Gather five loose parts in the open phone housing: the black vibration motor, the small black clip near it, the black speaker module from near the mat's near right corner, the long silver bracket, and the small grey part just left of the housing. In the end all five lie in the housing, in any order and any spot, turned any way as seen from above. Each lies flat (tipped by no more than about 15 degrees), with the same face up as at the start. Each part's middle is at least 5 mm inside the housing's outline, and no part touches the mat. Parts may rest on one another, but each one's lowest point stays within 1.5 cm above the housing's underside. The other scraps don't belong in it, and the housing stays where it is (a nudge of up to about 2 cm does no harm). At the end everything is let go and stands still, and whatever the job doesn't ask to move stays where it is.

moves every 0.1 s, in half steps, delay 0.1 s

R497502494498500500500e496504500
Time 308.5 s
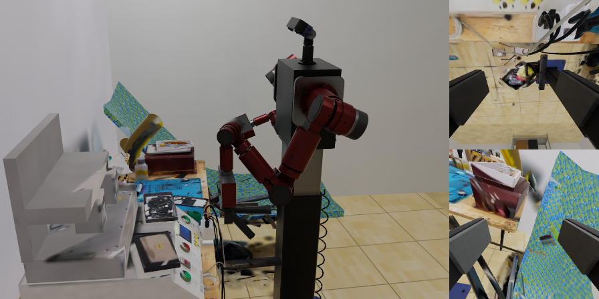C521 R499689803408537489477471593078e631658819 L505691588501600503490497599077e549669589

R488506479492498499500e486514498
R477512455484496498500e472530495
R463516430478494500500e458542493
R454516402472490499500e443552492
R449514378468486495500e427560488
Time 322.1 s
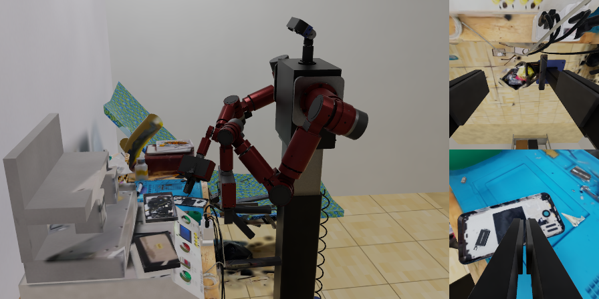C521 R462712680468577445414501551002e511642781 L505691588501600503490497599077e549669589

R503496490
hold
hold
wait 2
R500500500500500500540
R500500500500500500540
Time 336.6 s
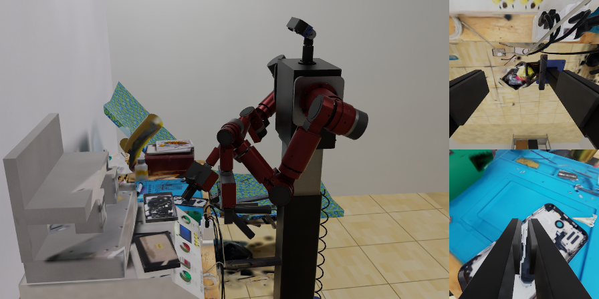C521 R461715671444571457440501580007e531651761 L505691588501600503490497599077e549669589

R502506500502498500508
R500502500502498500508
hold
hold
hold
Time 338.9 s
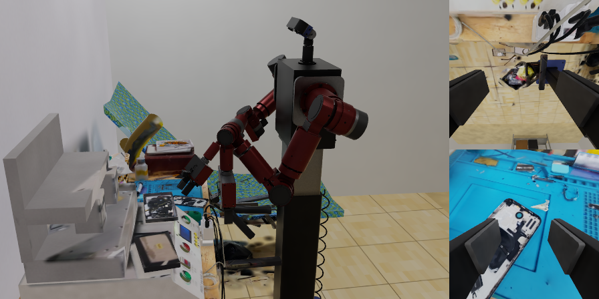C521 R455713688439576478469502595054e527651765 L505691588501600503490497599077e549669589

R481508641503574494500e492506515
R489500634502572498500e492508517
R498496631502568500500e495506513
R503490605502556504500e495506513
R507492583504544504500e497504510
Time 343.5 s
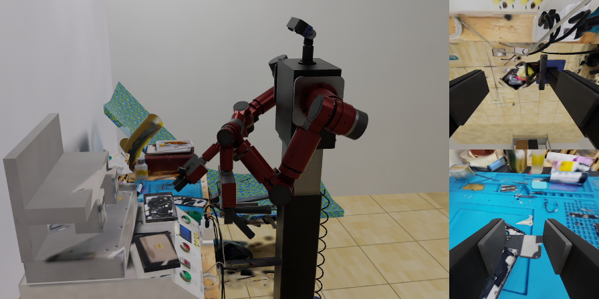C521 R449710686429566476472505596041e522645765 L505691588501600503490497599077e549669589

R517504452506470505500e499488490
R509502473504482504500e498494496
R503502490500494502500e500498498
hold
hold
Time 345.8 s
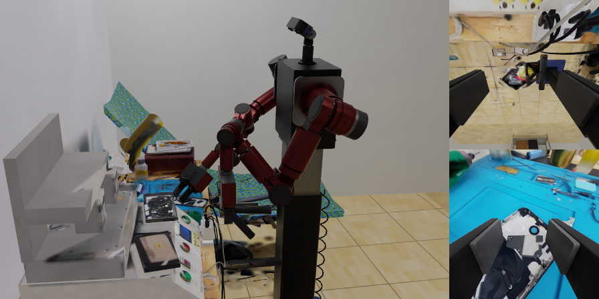C521 R452716677436564458445501584049e523648766 L505691588501600503490497599077e548668589

R500478500 L500484500500500500460
R498472502e495502511 L498478500500500500460
R498472502e497506512 L498476500500500500479
R502484500 L498482502500500502492
R500492500 L498492502
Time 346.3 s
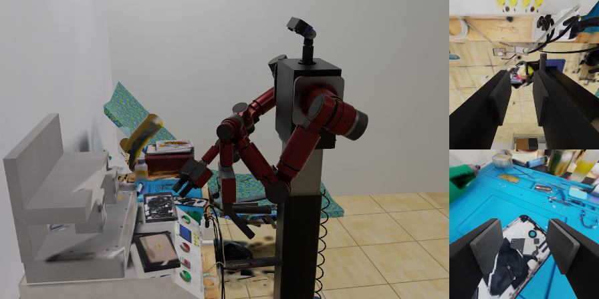C521 R453711677436564458445501584049e521648769 L505686588502600502490498599024e546666590

hold
hold
hold
R499502510502500498500e495500506
R500510534507500493500e485502527
R501516561509498487500e472502551
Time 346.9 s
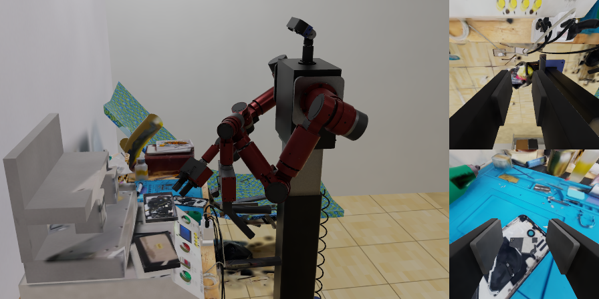C521 R453711679437566459445500583049e520648771 L505686588501600502490498599022e546666590

R505510581512496483500e464502575
R508496591512494481500e464500587
R512480590510492483500e468498591
R511466580507488487500e477496586
R509466563505488492500e484496571
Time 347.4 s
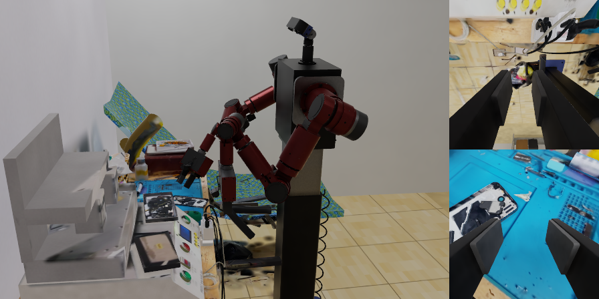C521 R456710700451579463439500579049e512648790 L505686588501600502490498599022e546666590

R506476539502494496500e491498545
R500490516e498498518
R500498504
hold
hold
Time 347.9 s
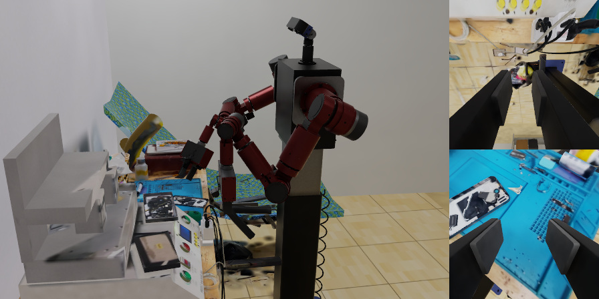C521 R457706707455581462436500577049e510647798 L505686588501600502490498599022e545666590

hold
L495500510500508500500e496498502
L476502534500530500500e487492507
L457502564500556502500e478486514
L448502589498574504500e472480521
L451504603496582504500e467476525
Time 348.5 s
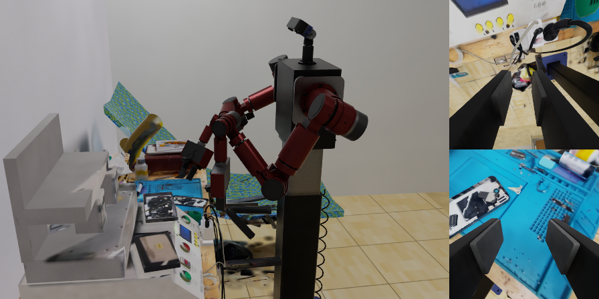C521 R457706707455581462436500577049e510648798 L498686598500600502521498598022e543664592

L458506606494584501500e467474527
L471506595494574499500e471476525
L482506576496560500500e478480520
L489504545498536502500e487488513
L496502518498514500500e495496506
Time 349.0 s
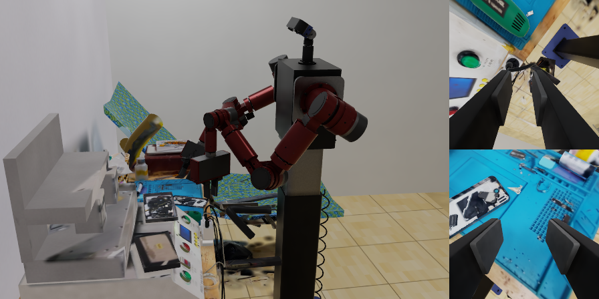C521 R457706707455581462436500577049e510648798 L490688622499600498577502564022e536659598

hold
hold
hold
hold
L497502506500504500500e498498500
L487512525500520500500e494492501
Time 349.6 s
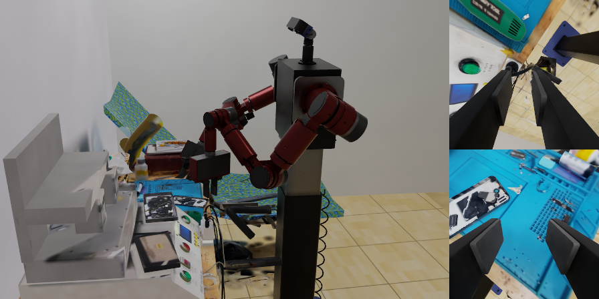C521 R457706707455581462436500577049e510648798 L489688623499600498579502561022e535657599

L477526548502538498500e485484504
L473540563502550496500e479476506
L470550571500558496500e475470505
L473558567500562498500e473466507
L474564555500560498500e475466507
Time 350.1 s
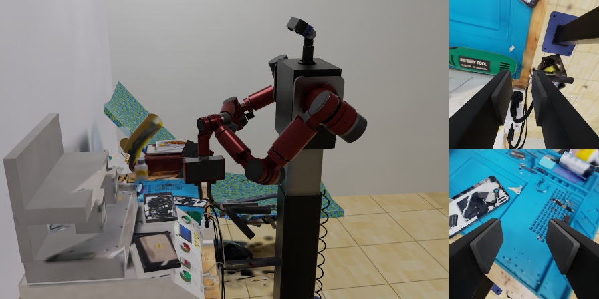C521 R457706707455581462436500577049e510648798 L482698639501600500598499521022e530652600

L474566539500554498500e477464508
L473560523500546500500e479466508
L475550509498536502500e483470508
L480536498498526502500e487478507
L486520496498514502500e494486503
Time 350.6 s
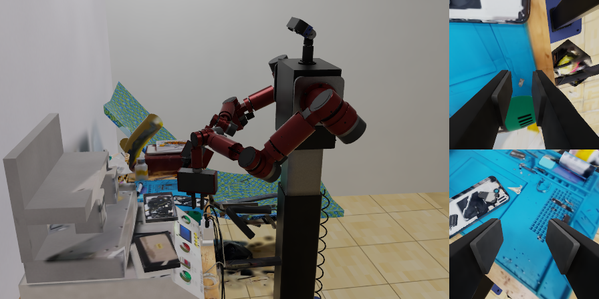C521 R457706707455581462436500577049e510648798 L475714647501600500597499477022e525644602

L494508497e498494504
hold
hold
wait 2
L502508496502498498500
L505516494502496496500
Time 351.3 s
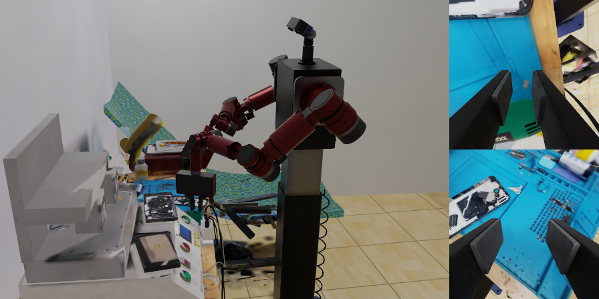C521 R457706707455581462436500577049e510648798 L474716647500600500596500473022e525643603

L503518494
L502518498e516528522
L502516500e519534524
L505514509
L502510502
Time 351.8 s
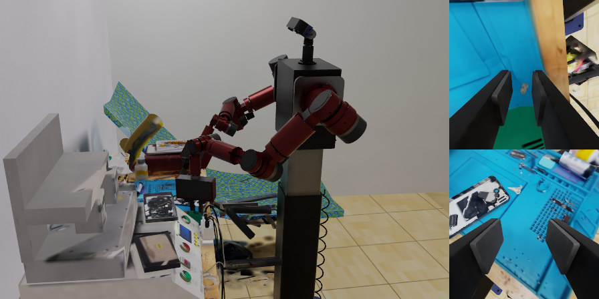C521 R457706707455581462436500577049e510648798 L475720646502600500597498475022e527648605

L502506500
Le512516517
L500500500500500498484e510516517
L503502506502500498484
hold
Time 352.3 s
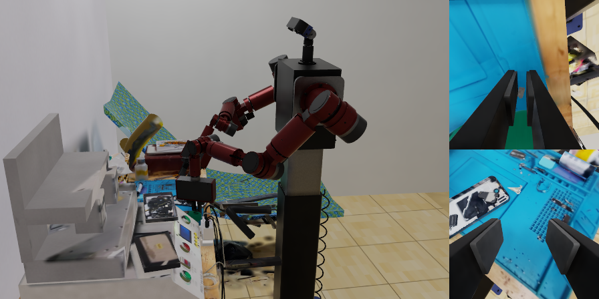C521 R457706707455581462436500577049e510648798 L475721646502600501597498475008e529650607

hold
hold
hold
L500488502
L500478504
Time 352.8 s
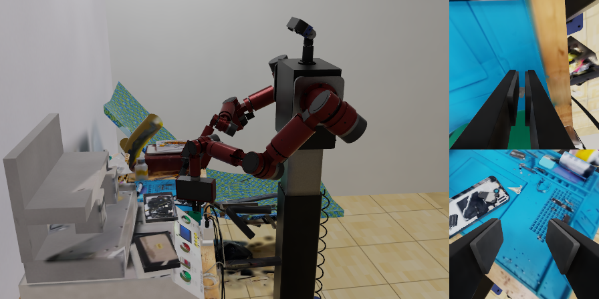C521 R457706707455581462436500577049e510648798 L475721646502600501597498475006e529650607

L500472504
L500470504
L498482502
L498494502e505504511
Le505506511
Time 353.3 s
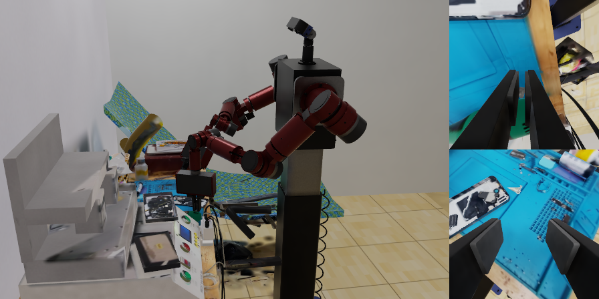C521 R457706707455581462436500577049e510648798 L475715647502600500597498474006e528649607

hold
hold
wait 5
L499498550510488499500e501496526
L504490643529468495500e504488575
L512484662531466493500e507486583
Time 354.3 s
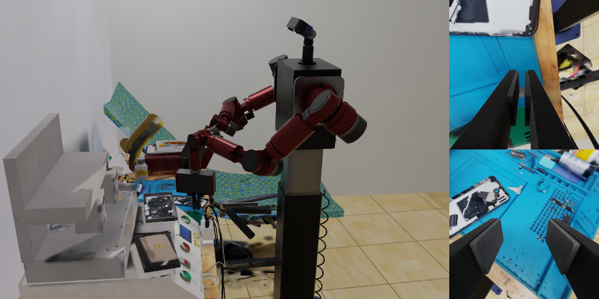C521 R457706707455581462436500577049e510648798 L475715656503600507599499483006e529649611

L511488584515486496500e505492543
L504496519
hold
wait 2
L498510500
L498518500
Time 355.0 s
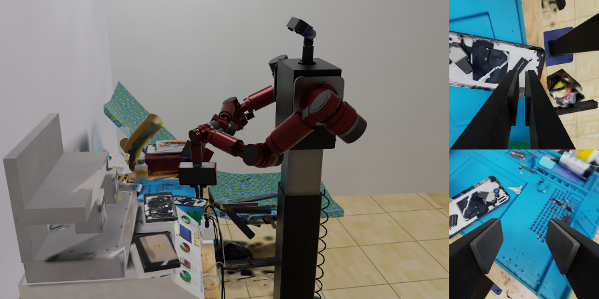C521 R457706707455581462436500577049e510648798 L476714671504598518600497493006e529647621

L500516500502500500505
L500516500
L500518498
L500514498
L502510500
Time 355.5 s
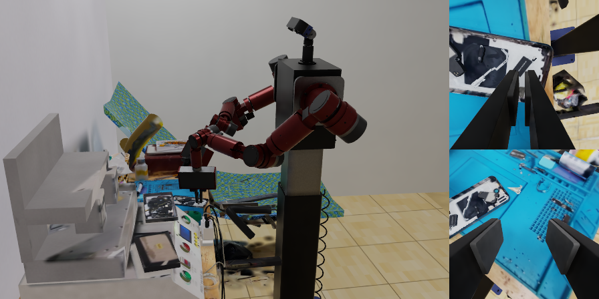C521 R457706707455581462436500577049e510648798 L476718671504598519600498493006e530648621

L502508500
L500506500500500500514
L500502500500500500508
hold
hold
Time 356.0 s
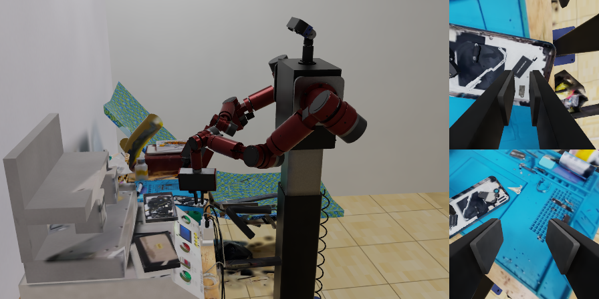C521 R457706707455581462436500577049e510648798 L476719671504598519600498493015e530648621

hold
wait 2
L500492500
L500482500
L500478500
L498480500
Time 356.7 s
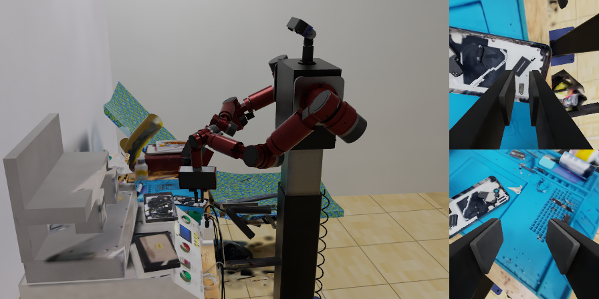C521 R457706707455581462436500577049e510648798 L476717671504598518600498493015e530648621

L498482500500500500524
L498482500500500500524
L500490500500500500510
hold
Le495494493
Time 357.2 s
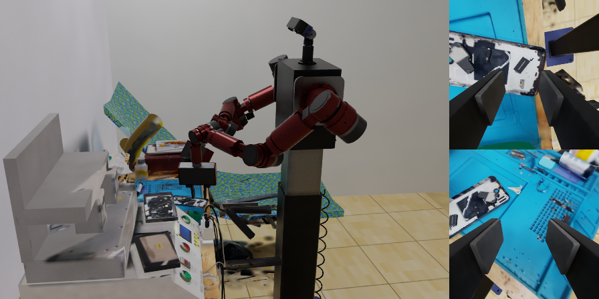C521 R457706707455581462436500577049e510648798 L476713671504598518600498493039e529647621

Le495494493
L496500498
hold
hold
hold
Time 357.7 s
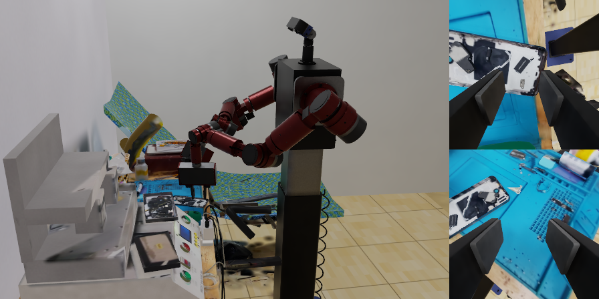C521 R457706707455581462436500577049e510648798 L476713671504598518600497493039e529647620

hold
hold
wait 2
L503494494e502504496
L504478482e505512487
L506460466e509520477
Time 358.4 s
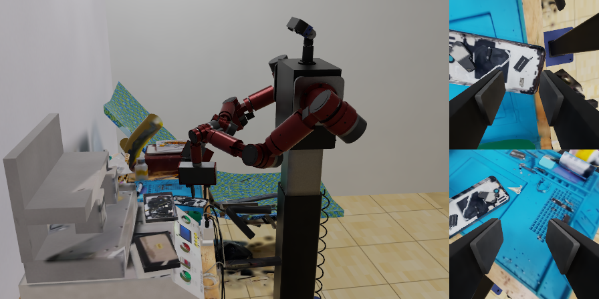C521 R457706707455581462436500577049e510648798 L476712670504598518600497493039e529647619

L507450451502500502500e511526471
L508450443e513528469
L508458445500498502500e511522473
L504474462e508514483
L502492486e505508492
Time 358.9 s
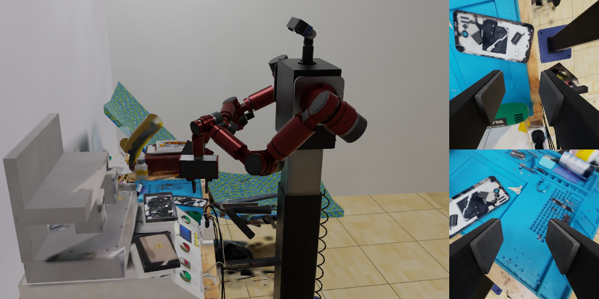C521 R457706707455581462436500577049e510648798 L478700657503598518600499493039e531652613

hold
hold
hold
hold
hold
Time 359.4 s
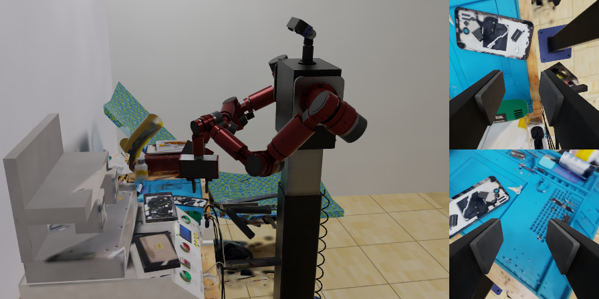C521 R457706707455581462436500577049e510648798 L478699656502598518600499493039e532653612

hold
hold
hold
hold
hold
